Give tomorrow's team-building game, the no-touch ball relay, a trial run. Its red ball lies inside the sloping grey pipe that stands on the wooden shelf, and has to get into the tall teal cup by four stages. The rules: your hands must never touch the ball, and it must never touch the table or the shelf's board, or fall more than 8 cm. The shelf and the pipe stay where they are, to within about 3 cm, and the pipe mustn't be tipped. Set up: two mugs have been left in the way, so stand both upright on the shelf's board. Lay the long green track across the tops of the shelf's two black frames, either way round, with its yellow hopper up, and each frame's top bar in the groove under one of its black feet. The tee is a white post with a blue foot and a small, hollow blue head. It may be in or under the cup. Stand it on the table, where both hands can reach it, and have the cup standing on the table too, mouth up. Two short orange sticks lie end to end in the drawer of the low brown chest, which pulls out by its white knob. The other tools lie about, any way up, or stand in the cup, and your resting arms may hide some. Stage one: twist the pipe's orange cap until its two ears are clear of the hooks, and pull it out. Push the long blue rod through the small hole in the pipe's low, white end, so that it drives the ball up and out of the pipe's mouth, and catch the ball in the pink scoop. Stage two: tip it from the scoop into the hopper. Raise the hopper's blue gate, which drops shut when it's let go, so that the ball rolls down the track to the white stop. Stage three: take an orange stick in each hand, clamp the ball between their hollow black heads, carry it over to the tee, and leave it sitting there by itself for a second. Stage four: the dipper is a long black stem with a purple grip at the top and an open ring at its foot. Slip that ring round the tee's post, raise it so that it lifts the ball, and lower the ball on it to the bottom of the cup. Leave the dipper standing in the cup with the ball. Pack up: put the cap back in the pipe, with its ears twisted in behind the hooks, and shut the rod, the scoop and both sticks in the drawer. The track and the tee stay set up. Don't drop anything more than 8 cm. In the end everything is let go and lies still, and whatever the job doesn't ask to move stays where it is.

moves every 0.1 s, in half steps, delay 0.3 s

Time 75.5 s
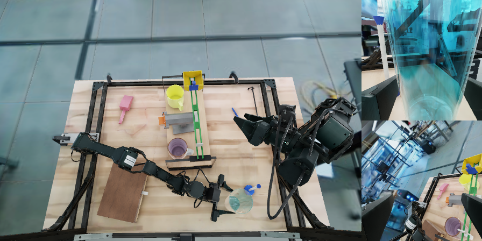C566 R538640313426521564557569543080 L550741263596501473473499404072

hold
L499506503
L498508501502500499490
L498510501
L498512501504500500490
L498508501
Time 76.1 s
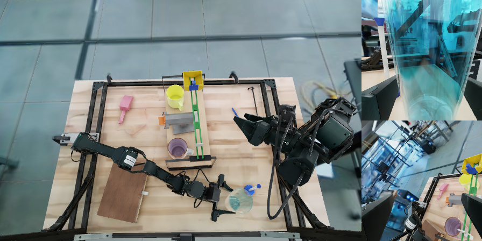C566 R538640313426521564557569543080 L550740263596500473473499404072

L498508501
L498510501
L498512501
L498512501503500501490
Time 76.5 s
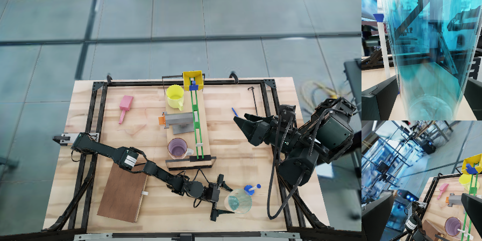C566 R538640313426521564557569543080 L550742263596500473473500404072

L498508501
L500508500
L501512502
L501508502
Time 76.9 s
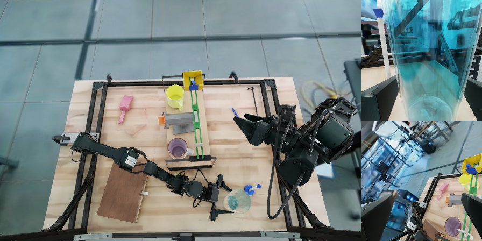C566 R538640313426521564557569543080 L549744264596501473473501404072

L501504502500500500514
L500502500500500500510
L500502500500500500509
hold
